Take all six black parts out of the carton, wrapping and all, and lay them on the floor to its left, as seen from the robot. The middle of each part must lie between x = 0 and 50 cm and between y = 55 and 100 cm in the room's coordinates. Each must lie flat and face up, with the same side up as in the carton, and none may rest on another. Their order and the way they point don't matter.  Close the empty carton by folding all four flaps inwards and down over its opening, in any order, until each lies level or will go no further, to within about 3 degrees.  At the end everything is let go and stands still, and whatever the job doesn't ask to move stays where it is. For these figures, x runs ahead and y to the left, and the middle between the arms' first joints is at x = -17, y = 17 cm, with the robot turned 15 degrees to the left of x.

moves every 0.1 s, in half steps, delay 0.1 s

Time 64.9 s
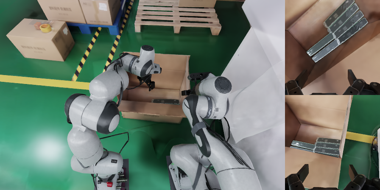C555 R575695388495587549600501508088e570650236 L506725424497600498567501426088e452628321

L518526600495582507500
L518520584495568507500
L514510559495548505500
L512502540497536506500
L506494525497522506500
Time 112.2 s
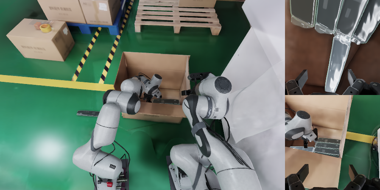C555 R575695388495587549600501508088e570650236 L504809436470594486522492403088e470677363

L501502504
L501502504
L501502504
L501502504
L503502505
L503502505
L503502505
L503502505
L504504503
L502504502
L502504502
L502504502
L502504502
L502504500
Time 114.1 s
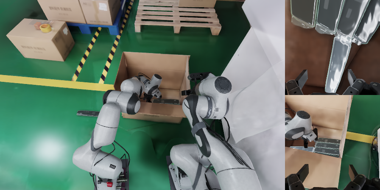C555 R575695388495587549600501508088e570650236 L504810437471595485522492403088e470677363

hold
L499500492498504500484
L497500483494508499484
L496500477492512499487
L494500473490512498500
L491498466488514498500
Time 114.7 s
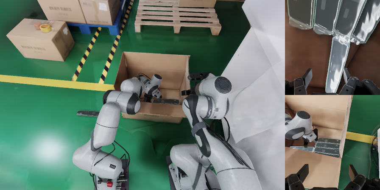C555 R575695388495587549600501508088e570650236 L505810436471594485519490402072e470678363

L488498462486518498500
L488496464486516498500
L489494468490512498500
L490490476494508499500
L491490482496506501500
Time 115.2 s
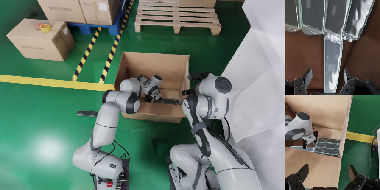C555 R575695388495587549600501508088e570650236 L504811432471594481511483402072e469677363

L490488484
L490488486
L490488486
L492488488
L491488490
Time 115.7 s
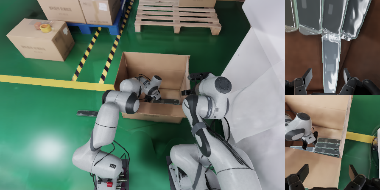C555 R575695388495587549600501508088e570650236 L504811430471594480509482402072e469677363

L493490495
L494494497
hold
hold
L502504502
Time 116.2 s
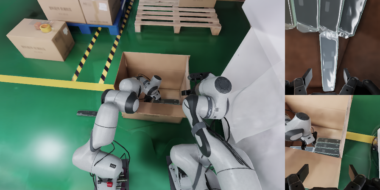C555 R575695388495587549600501508088e570650236 L503809429470593480509482402072e469675363

L501504504
L503504505
L503504505
L503504505
L503504505
L503504505
L503504505
L503504505
L503504505
L503504505
L503504505
L501504504
L502504502
L502504502
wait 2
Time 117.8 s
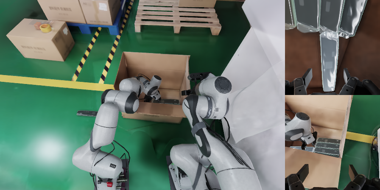C555 R575695388495587549600501508088e570650236 L503809430470593480509482402072e469675363

hold
hold
hold
L501528496500500500516
L501558492500500500516
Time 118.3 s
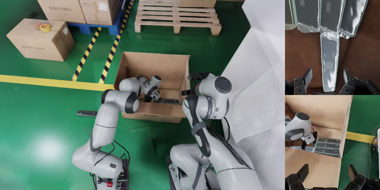C555 R575695388495587549600501508088e570650236 L503810430470593480509482402073e469676363

L502582490500500500514
L501594492
L501586496
L502574500
L503554507
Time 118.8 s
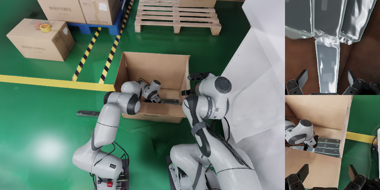C555 R575695388495587549600501508088e570650236 L503823427470593479508480402088e470683365

L503540509
L502528511
L502522511
L503514509
L503508507
